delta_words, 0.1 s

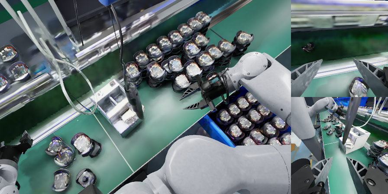R 137 638 253, -80 56 -23, -29 -2 96, 34. L -492 698 136, -39 59 71, 87 -1 49, 83. Camera 841, -1 92 40, 100 1 0

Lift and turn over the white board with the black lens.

R left 34 down 24 near 51 tipnear 1 ccw 10 close 1
